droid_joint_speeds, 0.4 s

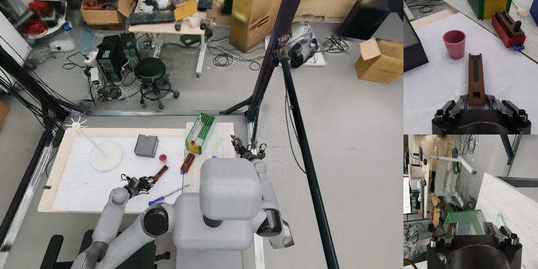R joints -70 67 25 124 115 -7 47, 507 -137 158, 82 36 -45, -41 -18 -89, 45. L joints 122 -39 -59 -114 -30 13 35, 288 345 17, 54 -43 -72, -62 -78 0, 30. Camera -105 30 1365, 47 1 -88, 1 -100 -1

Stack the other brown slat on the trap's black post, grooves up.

[0.00, 0.00, 0.00, 0.00, 0.00, 0.00, 0.00, 0.49, 0.24, -0.08, -0.57, -0.30, -0.14, 0.27, 0.22, 0.79]
